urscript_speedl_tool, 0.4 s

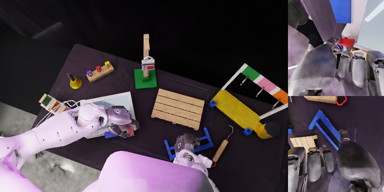R 215 983 111, 62 77 16, 28 -3 -96, 71, tips -62 -53 199, -58 -137 199, -27 -77 97, -7 -80 91, 11 -88 81. L -55 956 171, 35 87 -35, 71 0 70, 23, tips -47 79 192, -47 111 193, -27 77 97, -6 80 92, 12 87 83. Camera 1032, 0 94 34, 100 0 0

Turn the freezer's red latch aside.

speedl(in_tool([0.000, 0.000, 0.000, 0.00, 0.00, 0.00]), a=5) # right
rq_move(55) # right
set_thumb([0.000, 0.000, 0.000]) # right
set_index([0.000, 0.000, 0.000]) # right
set_middle([0.000, 0.000, 0.000]) # right
set_ring([0.000, 0.000, 0.000]) # right
set_little([0.000, 0.000, 0.000]) # right
speedl(in_tool([-0.005, 0.007, 0.002, -0.16, 0.00, -0.29]), a=5) # left
rq_move(198) # left
set_thumb([0.000, 0.000, 0.000]) # left
set_index([0.000, 0.000, 0.000]) # left
set_middle([0.000, 0.000, 0.000]) # left
set_ring([0.000, 0.000, 0.000]) # left
set_little([0.000, 0.000, 0.000]) # left
